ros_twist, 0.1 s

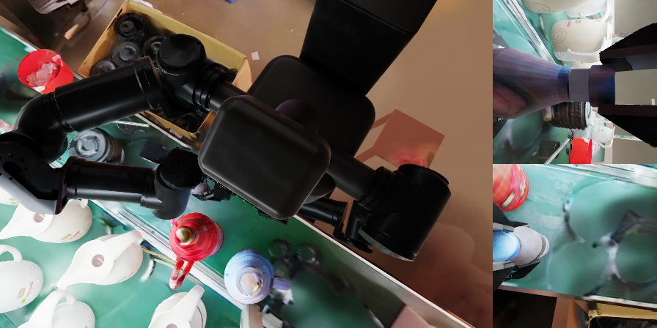R 126 -205 240, 2 -17 -99, -98 -19 1, 31. L 130 -212 119, 44 -88 -17, -89 -45 0, 58. Camera 192 37 1076, -22 -15 -96, -56 83 0

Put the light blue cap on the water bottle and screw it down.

right_twist: {linear: {x: 0.000, y: -0.002, z: -0.019}, angular: {x: 0.00, y: 0.00, z: 0.00}}
right_gripper: {position: 0.000}
left_twist: {linear: {x: 0.000, y: 0.000, z: 0.000}, angular: {x: 0.00, y: 0.00, z: 0.00}}
left_gripper: {position: 0.017}
